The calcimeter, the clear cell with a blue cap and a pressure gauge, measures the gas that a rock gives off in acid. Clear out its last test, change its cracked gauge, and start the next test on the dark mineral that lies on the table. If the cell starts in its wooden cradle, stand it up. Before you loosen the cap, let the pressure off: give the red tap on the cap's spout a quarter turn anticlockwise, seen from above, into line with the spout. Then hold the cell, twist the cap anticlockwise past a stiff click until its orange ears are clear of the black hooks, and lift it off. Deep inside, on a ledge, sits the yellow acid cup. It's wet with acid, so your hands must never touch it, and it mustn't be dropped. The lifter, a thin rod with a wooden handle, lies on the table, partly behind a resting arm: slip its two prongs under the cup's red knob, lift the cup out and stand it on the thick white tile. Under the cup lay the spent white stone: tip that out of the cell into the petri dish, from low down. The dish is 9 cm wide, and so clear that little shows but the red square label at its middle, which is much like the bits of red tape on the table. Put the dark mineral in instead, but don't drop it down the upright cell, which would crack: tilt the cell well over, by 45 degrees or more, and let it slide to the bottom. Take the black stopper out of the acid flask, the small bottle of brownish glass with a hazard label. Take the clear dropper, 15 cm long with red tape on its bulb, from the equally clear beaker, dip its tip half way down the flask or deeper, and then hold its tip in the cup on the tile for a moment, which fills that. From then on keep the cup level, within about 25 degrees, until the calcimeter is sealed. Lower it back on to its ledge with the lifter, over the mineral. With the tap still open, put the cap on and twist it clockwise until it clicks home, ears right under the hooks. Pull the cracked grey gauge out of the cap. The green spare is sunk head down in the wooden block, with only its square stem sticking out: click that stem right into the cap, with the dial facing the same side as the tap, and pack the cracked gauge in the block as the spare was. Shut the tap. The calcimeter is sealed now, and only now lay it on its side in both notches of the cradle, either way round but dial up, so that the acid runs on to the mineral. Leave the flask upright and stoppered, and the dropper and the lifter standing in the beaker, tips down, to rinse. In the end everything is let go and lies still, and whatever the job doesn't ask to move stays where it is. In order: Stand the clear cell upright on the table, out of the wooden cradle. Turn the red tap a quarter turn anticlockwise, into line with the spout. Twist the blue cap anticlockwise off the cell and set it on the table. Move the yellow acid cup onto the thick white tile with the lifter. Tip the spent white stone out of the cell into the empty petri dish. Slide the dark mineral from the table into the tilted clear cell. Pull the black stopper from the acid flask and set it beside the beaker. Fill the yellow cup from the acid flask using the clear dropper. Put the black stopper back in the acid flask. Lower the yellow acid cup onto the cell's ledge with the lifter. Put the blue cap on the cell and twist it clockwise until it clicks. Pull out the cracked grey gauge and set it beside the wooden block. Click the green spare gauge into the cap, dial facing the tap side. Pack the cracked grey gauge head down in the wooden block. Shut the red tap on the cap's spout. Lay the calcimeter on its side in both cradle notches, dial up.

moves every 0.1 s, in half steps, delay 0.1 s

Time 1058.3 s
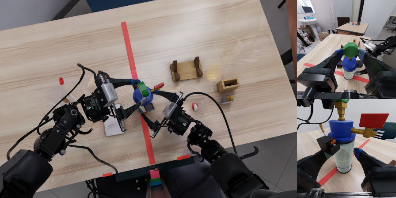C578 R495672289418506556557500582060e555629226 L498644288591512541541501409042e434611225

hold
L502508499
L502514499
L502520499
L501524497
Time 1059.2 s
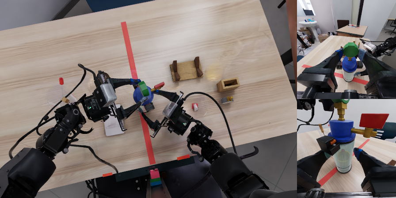C578 R495672289418506557557500582060e555629226 L499647288591510540540501408042e436612226

L497522499
L499528496497498505490
L499528496496498508490
L499528496497500509490
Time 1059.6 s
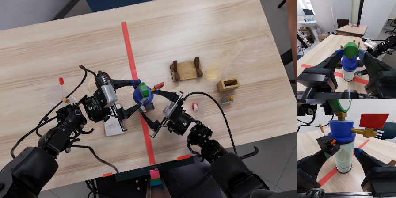C578 R495672289418506557557500582060e555629226 L499647289591507540540501409042e437613226

L499528496497500509490
L497528497497500509490
L499528496496500512490
L497528497496500512490
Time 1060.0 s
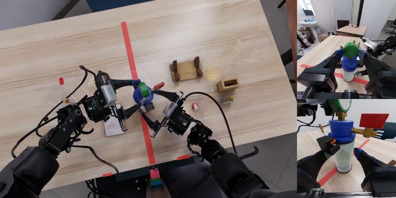C578 R496672289418506557557500582060e555629226 L499647289591506540540500409042e437613227

L497528497496500512490
L499528496497500511490
L499528496497498511490
L497528497497498511490
L496528495496498512490
L496528495496500512490
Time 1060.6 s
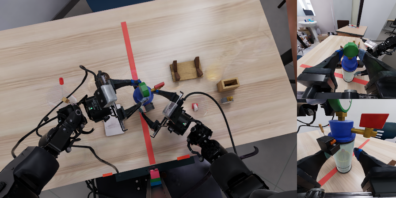C578 R496672289418506557557500582060e555629226 L499647289591506540540500409042e437613227

L496528495497500511490
L496528495497500511490
L496534495495500516490
L496540495492500521490
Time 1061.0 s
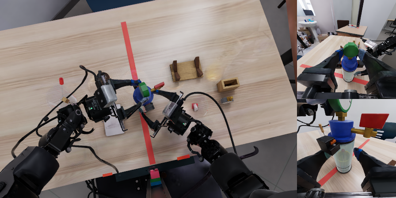C578 R495672289418506557557500582060e555629226 L499647289591506540540500408042e437613227

L496540495492500521490
L494540494494500519490
L494540494496500518490
L494540494496500518490
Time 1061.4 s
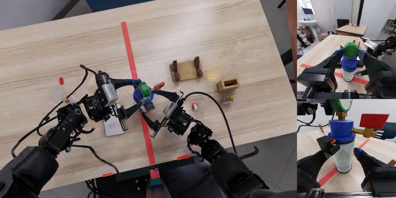C578 R496672289418506557557500582060e555629226 L499646289591508540540500408042e437613227

L494540494496500518490
L494540494496500518490
L494540494496500518490
L494540494496500518490
L494540494496500518490
L494540494496500518490
L494540494496500518490
L494540494496500518490
L494540494496500518490
L494540494496500518490
L491538492496500518490
L491538491496500518490
L490538489495500516490
L491536486495500516490
L491536486495500516490
L492536488494500515490
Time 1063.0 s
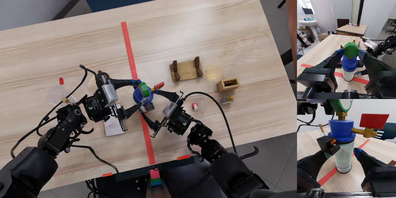C578 R495672289418506557557499582060e555629227 L499646289591508540540501409042e437612226

L492536490494500515490
L494536489494500515490
L492536490494500515490
L492536490494500515490
L492536490494500515490
L494534489494500513490
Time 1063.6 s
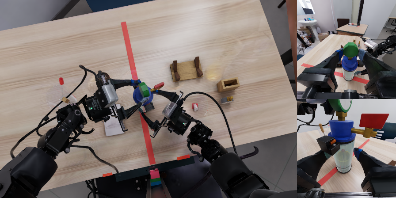C578 R495672289418506557557499582060e555629227 L499647289591509541541501409042e436612226

L492534490494500513490
L492534490494500513490
L494534489494502513490
L494534489494502513490
L492534490494500513490
L492538488494500513490
L494542487494502513490
L495546485494502513490
L495550485492500513490
L495550485492500515490
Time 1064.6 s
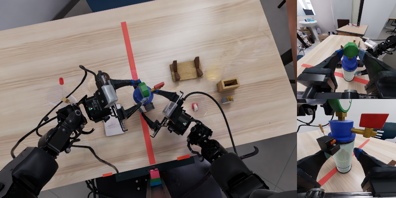C578 R495672289418506557557500582060e555629227 L499647289591507541541501409042e437613226

L495548485492502515490
L495546485492502515490
L493546485491502518490
L493544485491502518490
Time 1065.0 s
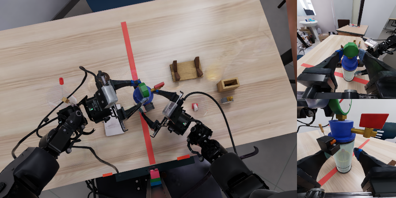C578 R495672289418506557557500582060e555629227 L499647289591507541541501409042e437613226

L495544485492502515490
L495544485493502517490
L495544485493502517490
L495544485492502515490
L495544485493502517490
L495544485493502517490
L495544485492502515490
L495542485492502515490
L495544485493502517490
L500500500500500500490
hold
L499504498
L497504499
L497512497
L499516496
L494522496
L496526495
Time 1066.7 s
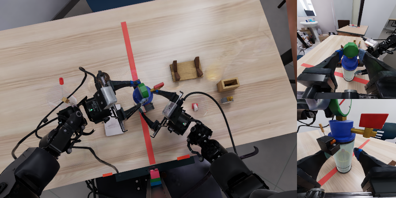C578 R495672289418506556557499582060e555629227 L498648288591505541541501409042e438614226

L496530493497500505490
L495534491496500508490
L495536491495500510490
L495534491495500510490
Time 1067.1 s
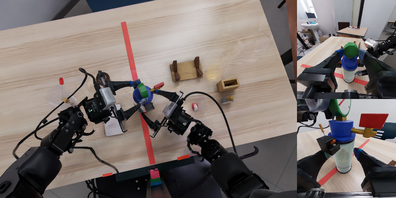C578 R495672289418506557557500582060e555629227 L498648289591502542542501409042e439614227

L495534491496500512490
L495534491494500513490
L497534491494500513490
L497534491496500512490
L499534490496500512490
L497534491494500513490
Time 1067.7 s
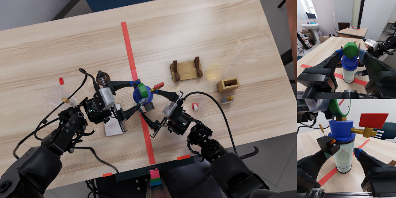C578 R495672289418506557557500582060e555629227 L498648289591501542542501409042e439614227

L497534491494500513490
L499534490494502513490
L499534492494502513490
L497534491494502513490
L495534491494500515490
L497534491494500515490
L499534492496502512490
L499534490496502512490
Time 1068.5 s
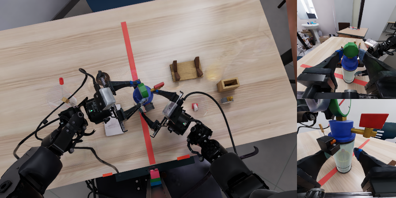C578 R495672289418506557557500582060e555629227 L498648289591501542542501409042e439614227

L495534491494500513490
L497534491494500515490
L499534490494502513490
L499534490494502513490
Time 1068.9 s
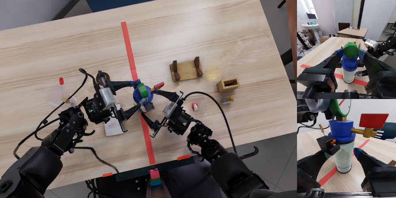C578 R495672289418506557557500582060e555629227 L498648289591501542542501409042e439614227

L497534491494502513490
R500500500500500500524 L496520495496500508521
R500500500500500500524 L496504499499500503521
R503500501498500501521 L497504499499500503519
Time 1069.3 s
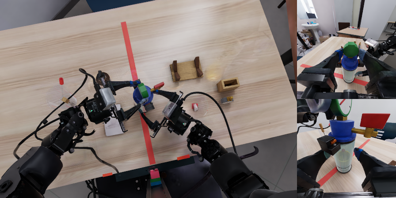C578 R495672289417506556556499583070e555629227 L498650288591504541541501409051e439614227

R508500506 L498482507504498494500
R506498506 L498484507503498495500
R506500504 L498484507503498495500
R542498482499502498500 L473480494504496494500
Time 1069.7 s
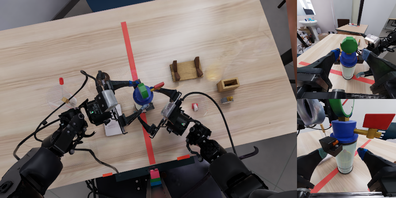C578 R494671288417506556556500583083e555629225 L498652287591507541541501409062e439614226

R578496457497504497500 L448476482504496494500
R608502464483514487490 L444510464506476500514
R609500485470522478490 L459542453511458503514
R604488503467528475483 L490568444504452501517
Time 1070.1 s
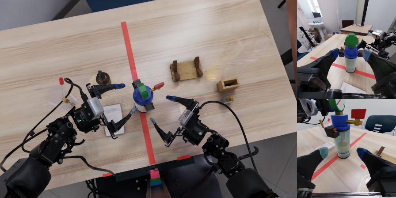C578 R510673282422517560562505579077e564627216 L489653283585505552552506415071e435613220

R601484511465530472488 L505574452500452500510
R593484513463528472484e539468460 L512566485494450494510
R590480518464528474490e537474479 L516564511487448487506
R587480522463530472487 L506534519493466492500e546534485
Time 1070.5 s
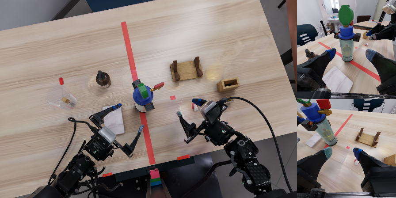C578 R530672284442549565578512561056e572621205 L490668276563507577577504436086e440620209

R583480523461530473491 L501510508499488496500
R583478523462530475487 L489498506
R586478524464530474491 L494496506
R587476520463530472489 L496494506
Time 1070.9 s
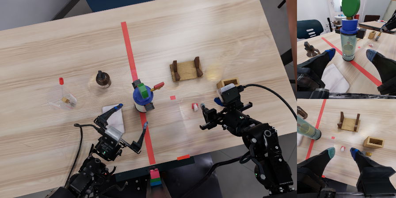C578 R550670287471579554593509536038e576620208 L491671278556508583583501444088e445624208

R589478515461530473493 L496494506
R577492515467524477492 L497494503
R564510515475520481495 L499496503
R538536506484512490500 L501496502
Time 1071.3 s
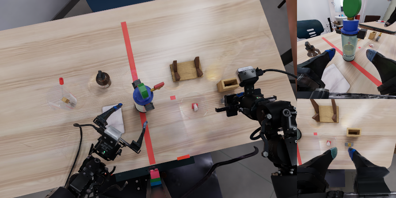C578 R564668290491592538598501520029e578620216 L491671278555508583583501444088e445624208

R512548504492504496500
R503534501
R500512500
hold
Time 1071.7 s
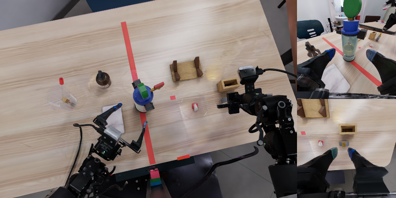C578 R568674290496594533599498516028e578621220 L491671278555507583583501445088e445624208

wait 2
R499510504
R500518506
R499522503
R498518501
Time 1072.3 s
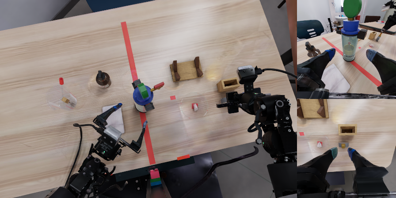C578 R568676291496594534599498516028e577621220 L491671278555507583583501445088e445624208

R499516503
R499514504503498501500
R501516502
R500516500
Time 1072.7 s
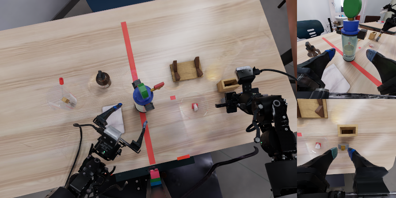C578 R568679292496594535599498517028e577622221 L491671278555507583583501445088e445624208

R499512498
hold
R498500501500500500472
R498500501500500500472
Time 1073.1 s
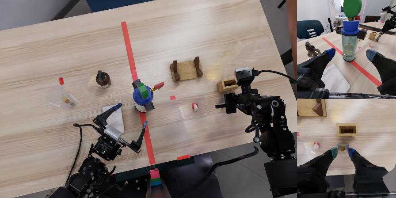C578 R568681292496594534599498517021e576622221 L491671278555507583583501445088e445624208

R498500501500500500485
R498500501500500500492
R500500500500500500492
R500500500500500500492
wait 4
R501472497
R503444495504500499492
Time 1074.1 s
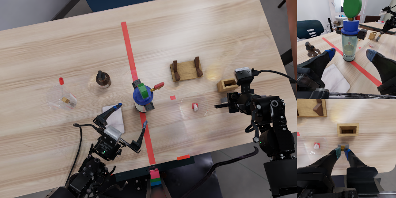C578 R567680292495594534598499517009e577622220 L491671278555507583583501445088e445624208

R508418499523496501492
R518408498540492499492
R513418532538494500492
R502428569530500501492
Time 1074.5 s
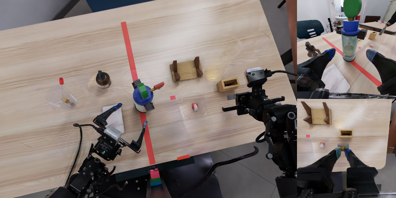C578 R569667291494588548598496519009e579619214 L491671278555507583583501445088e445624208

R497464573523502507492
R501504548516502511492
R503536514503502508492
R501540502
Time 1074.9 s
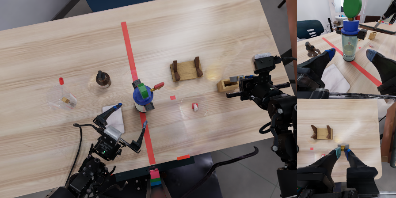C578 R570661303491579560598497518009e579620217 L491671278555507583583501445088e445624208

R498522501
R502508499
hold
hold
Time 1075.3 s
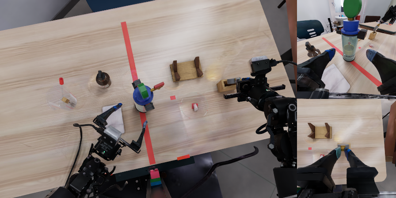C578 R569665303491580560598499517009e578621218 L491671278555507583583501445088e445624208

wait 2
R502504499499500498492
R501512497496502495492
R501514496
R500510494
R503510491
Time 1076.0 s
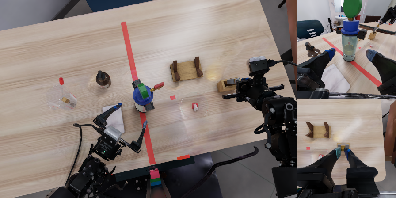C578 R569667302492580559598497517009e578621218 L491671278555507583583501445088e445624208

R503510491
R503512489
R501512491
R501512496
